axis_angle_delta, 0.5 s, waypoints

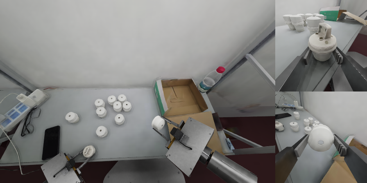R 364 -27 185, 67 61 -42, 73 -64 24, 47. L 291 278 22, 67 -67 -31, -71 -71 0, 40. Camera 260 78 584, 54 -5 -84, -4 -100 4

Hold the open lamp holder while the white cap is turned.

right position: 0.0 0.0 0.0; gripper: 3.5
left position: 1.0 -1.6 8.8; rotation: 0.77 -0.30 -0.56 4.8; gripper: 2.5
